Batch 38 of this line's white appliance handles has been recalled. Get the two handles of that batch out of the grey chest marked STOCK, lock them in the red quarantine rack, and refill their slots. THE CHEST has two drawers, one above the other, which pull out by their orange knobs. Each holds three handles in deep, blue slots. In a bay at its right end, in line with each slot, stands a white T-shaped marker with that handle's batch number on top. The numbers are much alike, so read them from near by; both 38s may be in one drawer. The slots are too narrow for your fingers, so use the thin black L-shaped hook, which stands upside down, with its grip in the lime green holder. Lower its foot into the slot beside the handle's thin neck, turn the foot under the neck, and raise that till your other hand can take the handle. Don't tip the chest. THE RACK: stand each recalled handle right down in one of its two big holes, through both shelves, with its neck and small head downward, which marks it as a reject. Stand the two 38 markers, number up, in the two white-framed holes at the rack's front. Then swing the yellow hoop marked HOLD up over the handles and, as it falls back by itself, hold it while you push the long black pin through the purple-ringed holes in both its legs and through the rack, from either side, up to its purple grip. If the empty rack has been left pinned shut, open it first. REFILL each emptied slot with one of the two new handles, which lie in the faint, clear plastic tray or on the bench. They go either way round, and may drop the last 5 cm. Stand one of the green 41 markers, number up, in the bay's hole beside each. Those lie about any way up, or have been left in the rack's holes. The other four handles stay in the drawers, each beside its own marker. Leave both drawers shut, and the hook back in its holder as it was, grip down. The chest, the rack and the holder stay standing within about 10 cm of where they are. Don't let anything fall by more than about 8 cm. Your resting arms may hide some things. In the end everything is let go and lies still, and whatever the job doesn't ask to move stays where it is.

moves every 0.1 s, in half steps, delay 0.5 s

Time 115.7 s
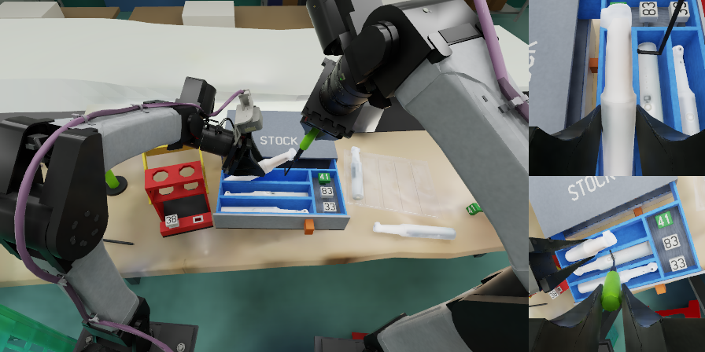C551 R527581342500578563590528466017 L506620352592538500500501400031

R586512471486472479490
R562508473491476483490
R554510471491476485490
R554512471489478485490
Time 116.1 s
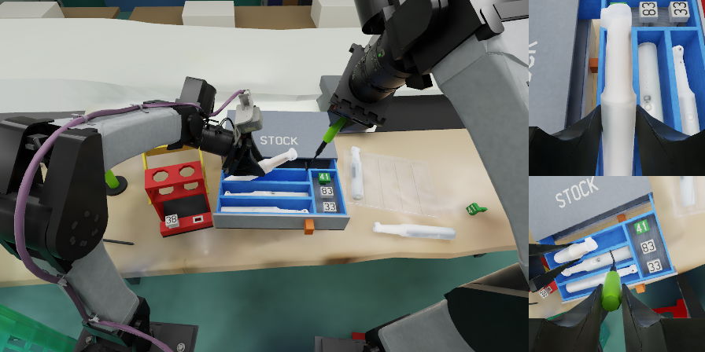C551 R538578342502579561592523467017 L506619352592538500500501400031

R542510472489484489490 L513490509500500504490
R522508478493488493490 L525480516501500510490
R505506484496490496490 L526478518501500510490
R503504484498494498490 L528478520501498518490
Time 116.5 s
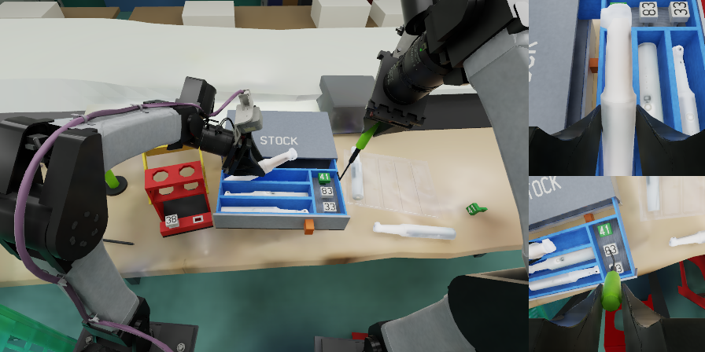C551 R551580341504583556596513474017 L506619352592538500500501400031

R505500486 L521494516497496530490
R505498486 L524498520499496538490
R505496486 L520504524501494542490
R503496486 L516508527504494544490
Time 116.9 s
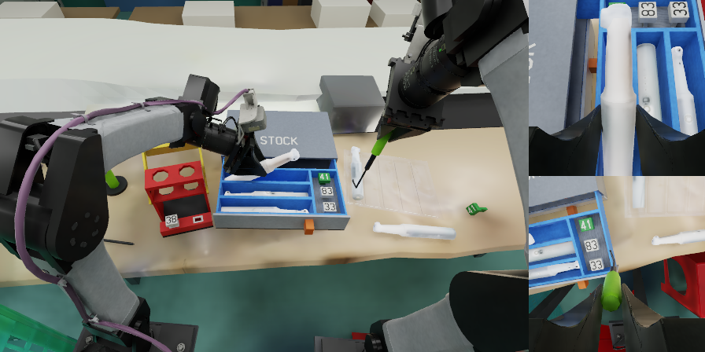C551 R557581340504585553598508480017 L508618352591541500499502400031

R503496488 L512510527504494546490
R503498492 L508510527503494542490
R501502494 L504512528505494538490
R500504496 L498516522504494526490
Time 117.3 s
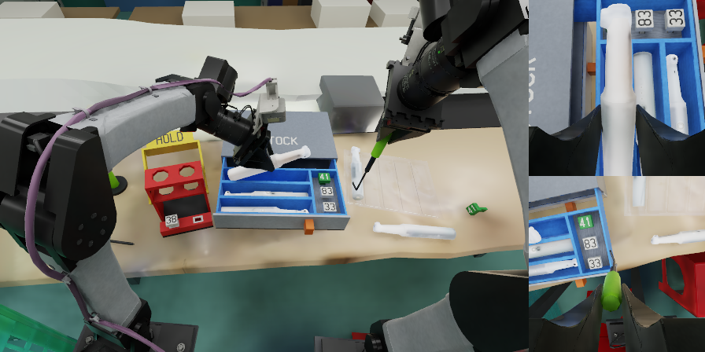C551 R557582339504585552598507482017 L512614351584554498498500400031

L495520514501496516490
L493520507497496510490
L497518506495498508490
L500516506497498506490
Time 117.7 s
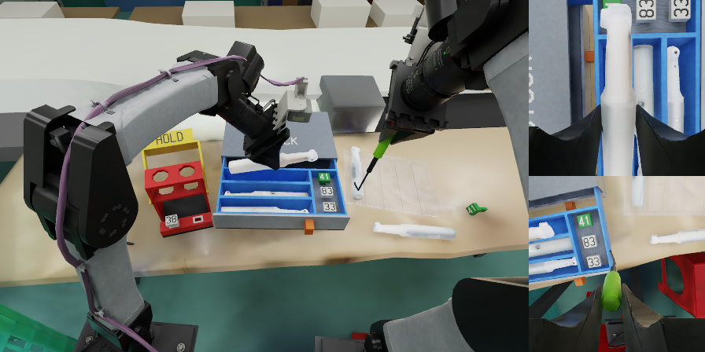C551 R557581338504585553598507482017 L514613352569573499498500400031

L503514508
L505512510
L505512508
L507512507
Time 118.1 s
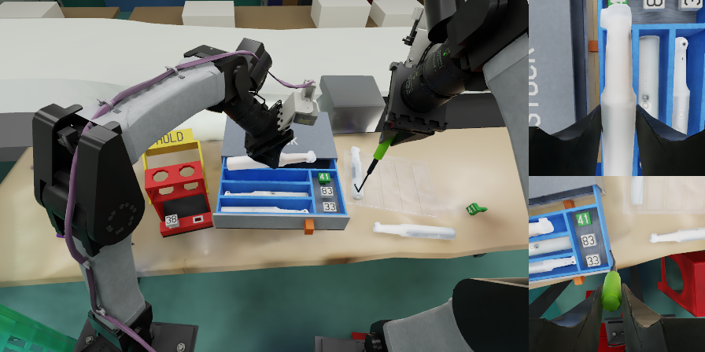C551 R557582338504585552598507482017 L513614352564577501499502400031

L507510507
L505508508
L502500506
L500496504
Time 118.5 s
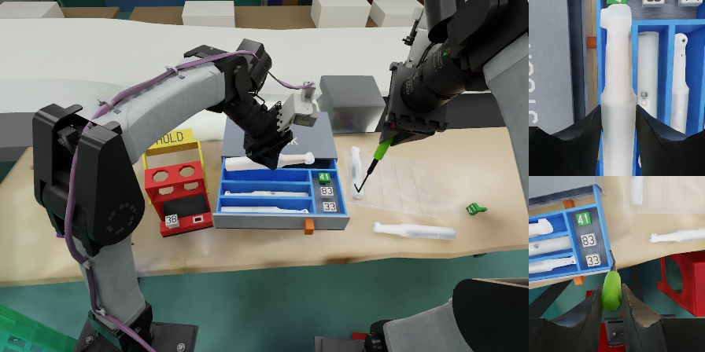C551 R557582338504585553598507482017 L512614352563577501499502400031

L502496502
hold
hold
hold
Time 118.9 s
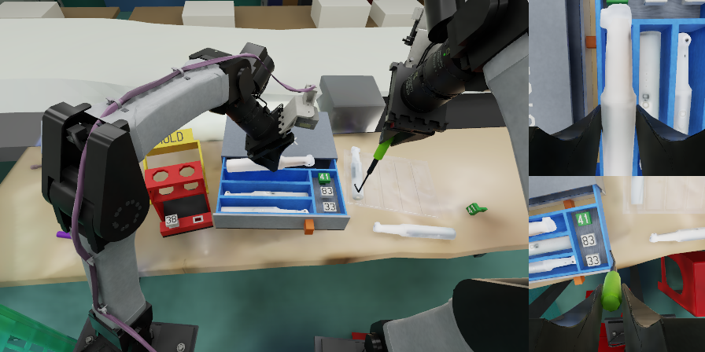C551 R557582338504585552598507482017 L513616352562578500499500400031

L482504503498498504490
L464510505499496508490
L448518504499496514490
L436524505500496518490
L430526506501496518490
L432526502501498518490
L439526495499500516490
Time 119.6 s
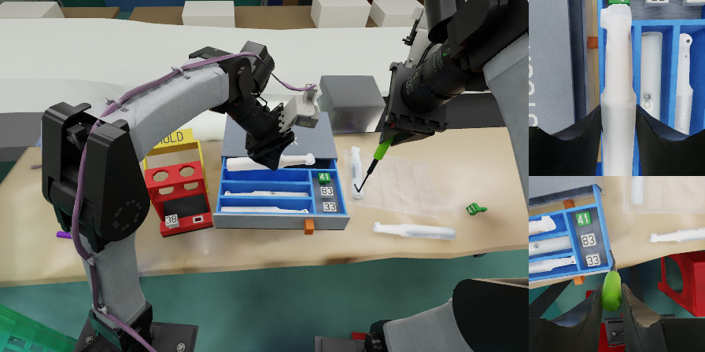C551 R557582338504585552598507482017 L513616353562578500499501400031

L449526492499500514490
L459524491501500510490
L463524491499500508490
L467514493500500506490
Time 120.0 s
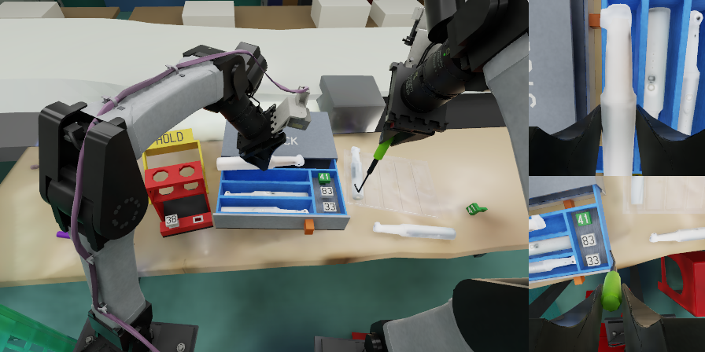C551 R557582338504585552598507482017 L506618354557582501502501400031

L474512496
L477516494
L477516494
L481510492
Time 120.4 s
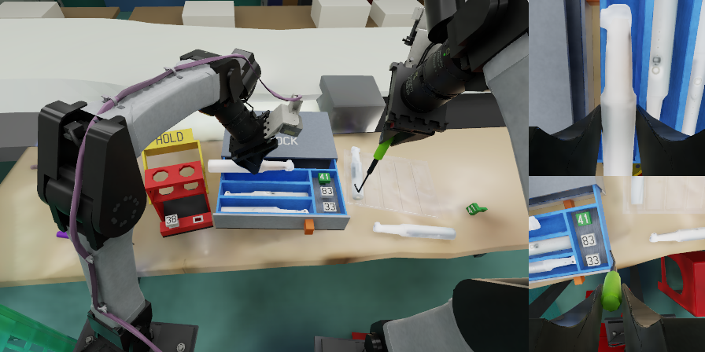C551 R557582338504585552598507482017 L501622354551586500502499400031

L485504489502502502490
L485504489
L483504489
L483504489
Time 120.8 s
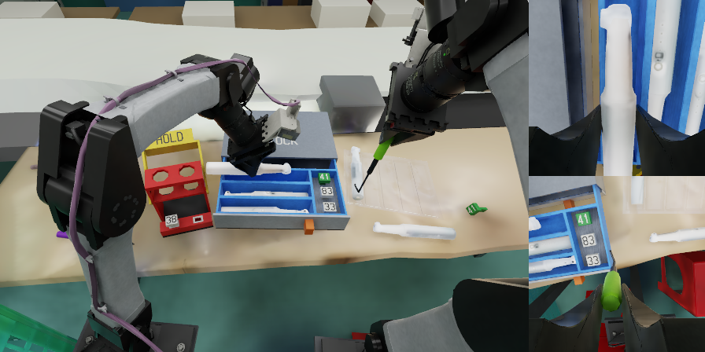C551 R557582338504585552598507482017 L501624354550586500502499400031

L483504491
L485504493
L488504495
L490502499
L492502501
L496502500
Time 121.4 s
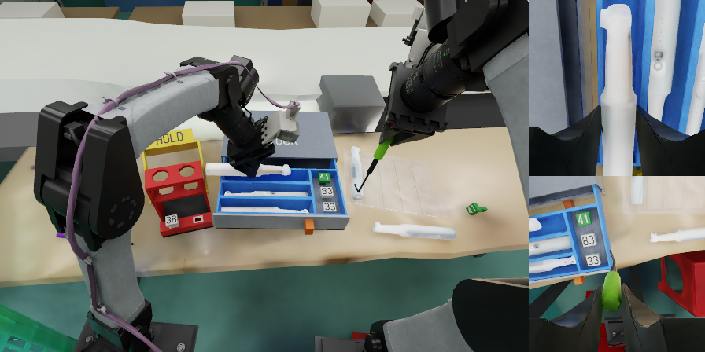C551 R557582338504585552598507482017 L500624353551586501501500400031

hold
hold
hold
hold
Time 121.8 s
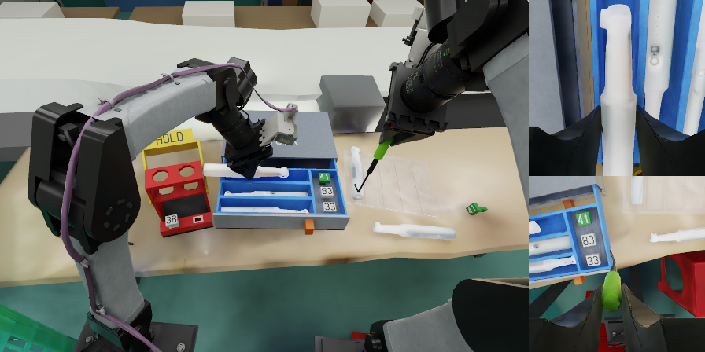C551 R557582338504585552598507482017 L499624353550587501501501400031

L500500500500500500514
L500500500500500500513
L500500500500500500512
L504498500
L504496500
L504498500
L493470509504500498500
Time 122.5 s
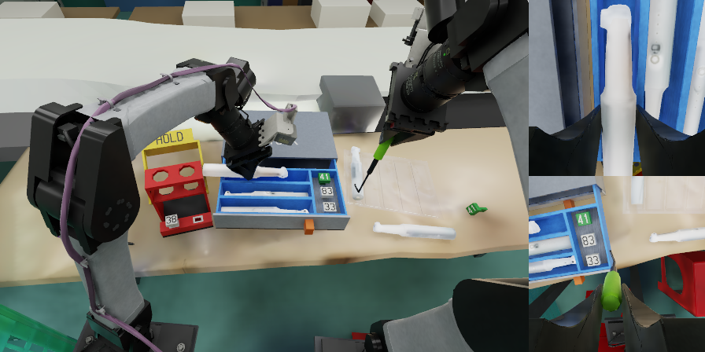C551 R557582338504585552598507482017 L499625353550587501501501400037

L483442515508498495500
L478434520502486498500
L482438524496476500500
L491448511490466503500
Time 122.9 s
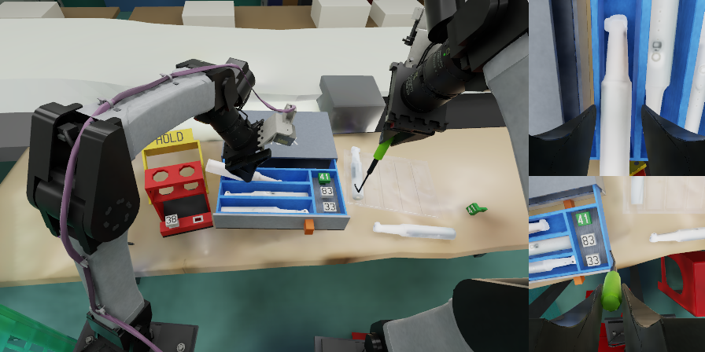C551 R557582338504585552598507482017 L498625353549587501501501400043

L496464504484458505500
L494474500479452508500
L494474500477448508500
L494482502477446508500
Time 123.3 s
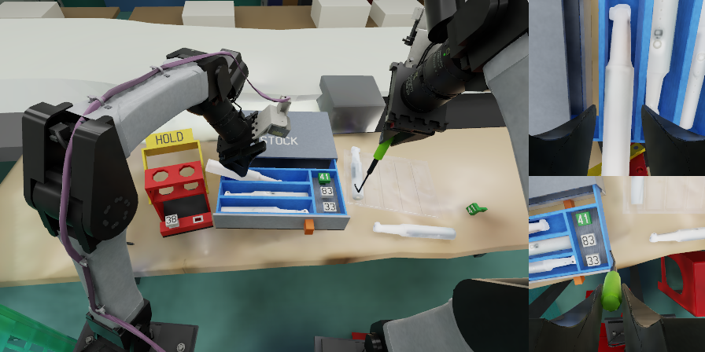C551 R557582338504585552598507482017 L495619354549587502505500400043

L494488502477444508500
L494496500477442508500
L494498500477442510500
L492502499477442510500
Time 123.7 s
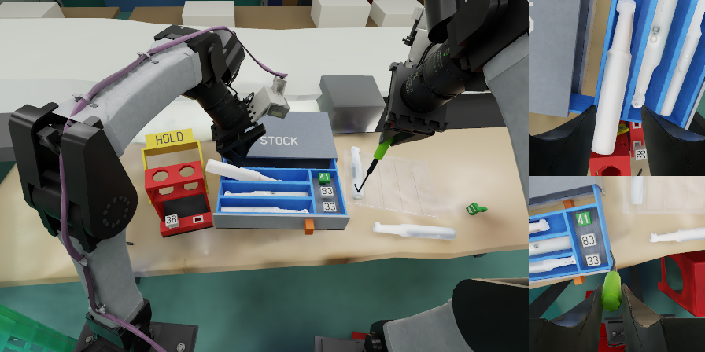C551 R557582338504585552598507482017 L493612353546589505523494403043

L494502500481442508500
L494506500481442508500
L494506497481440508500
L492508495483440507500
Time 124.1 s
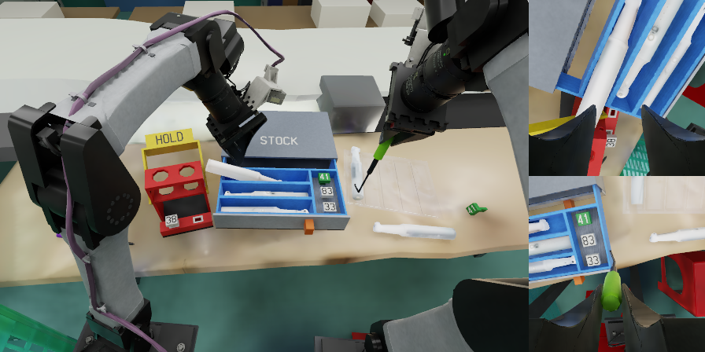C551 R557582338504585552598507482017 L491609351541591507547485413043

L491508493483440507500
L489508491485440507500
L489504493487438507500
L492500495489438507500
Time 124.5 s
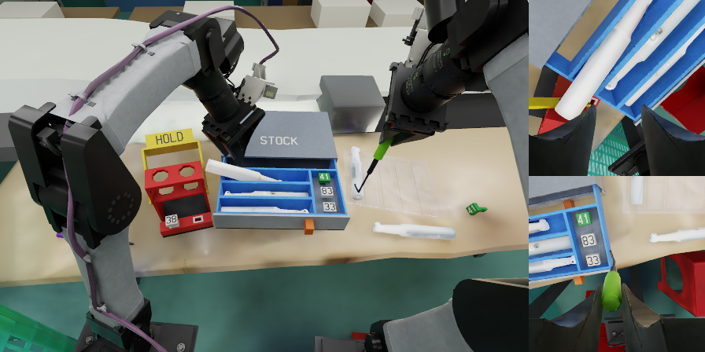C551 R557582338504585552598507482017 L490608350536593508569480430043

L492498497490438505500
L492500497492438505500
L490500499492438505500
L490500501494438504500
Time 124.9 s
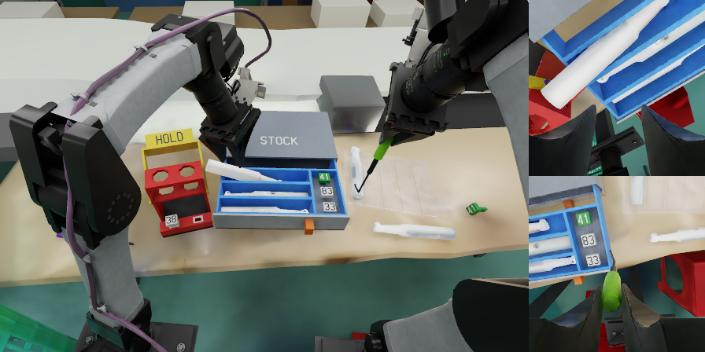C551 R557582338504585552598507482017 L489610348530595509586478453043

L490502503495438506500
L490502503495438506500
L490502505496436504500
L488504505496436504500
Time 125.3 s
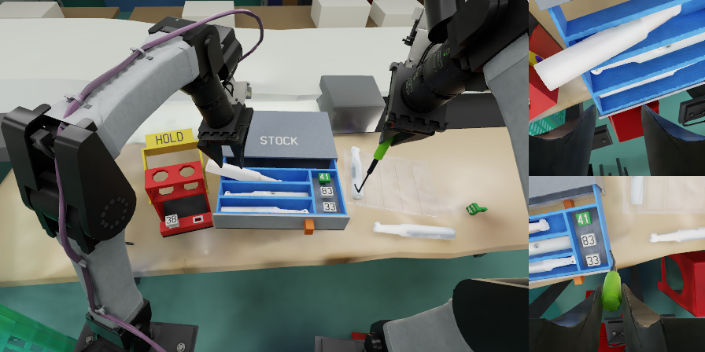C551 R557582338504585552598507482017 L488610346524596511596478483043

L489502507498436504500
L489502509498438504500
L487504511500436504500
L487504511500436504500
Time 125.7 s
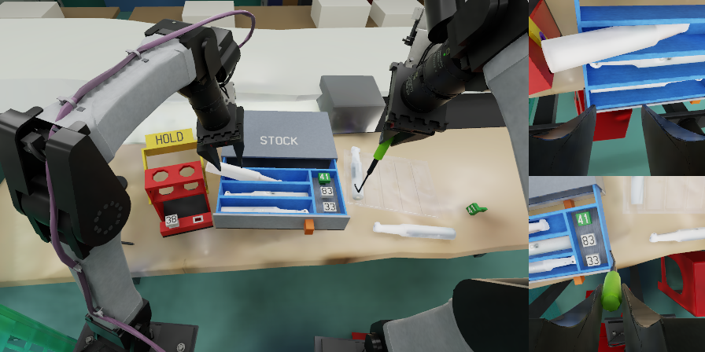C551 R557582338504585552598507482017 L487611346519597513598480508043

L485504511500436504500
L483502513502436504500
L483504513502436504500
L481504516504436504500
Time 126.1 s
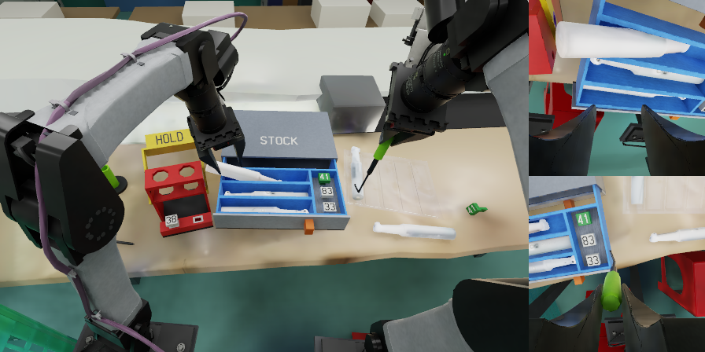C551 R557582338504585552598507482017 L486611346514598515592481535043

L479504518504436504500
L479504518506436503500
L477504518506436501500
L475502518508436501500
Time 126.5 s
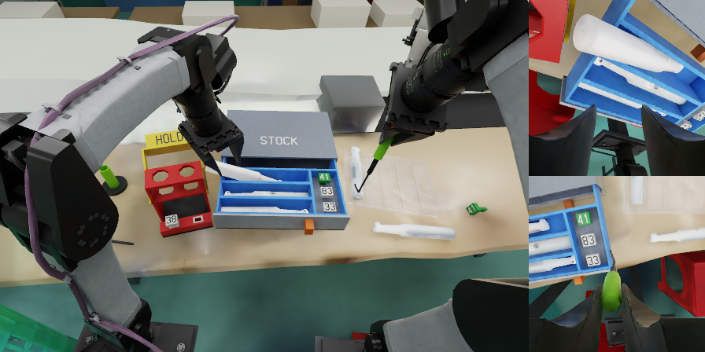C551 R557582338504585552598507482017 L485612346508598518578483560043

L476502520508438501500
L474502520508438503500
L472504520508436503500
L473508518508448503500
